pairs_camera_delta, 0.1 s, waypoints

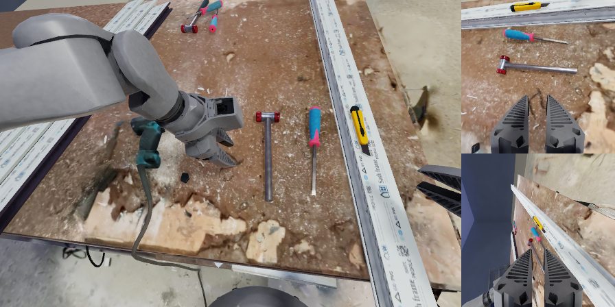R 346 46 377, -36 -36 86, 35 80 49, 30. L -3 1 559, 39 31 87, 8 92 -37, 48. Camera 537, -12 -52 -85

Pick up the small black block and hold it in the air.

R: position x=+0 y=+1 z=+1 rotation rx=+0.3 ry=+0.5 rz=+0.1 grip=+2 | L: position x=-42 y=+2 z=-1 rotation rx=+0.6 ry=+2.0 rz=+13.2 grip=+1
